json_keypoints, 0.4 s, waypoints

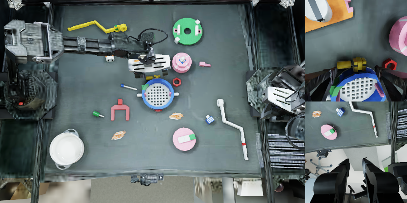R -136 -333 270, -27 27 -93, -29 -94 -19, 21. L 74 -9 45, 1 -19 -98, 2 -98 19, 67. Camera -264 -1 990, 24 0 -97, -1 -100 0
{"right": {"points": [-103.7, -365.0, 380.9, -130.0, -313.6, 273.7, -141.9, -352.6, 266.0]}, "left": {"points": [73.0, 14.3, 162.7, 74.9, -51.5, 53.4, 72.7, 33.3, 36.5]}}

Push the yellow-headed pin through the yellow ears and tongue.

{"right": {"points": [-111.3, -359.5, 373.7, -135.5, -311.8, 264.3, -147.1, -350.6, 257.6]}, "left": {"points": [72.5, 14.1, 161.1, 73.7, -50.3, 50.9, 72.4, 35.2, 35.2]}}
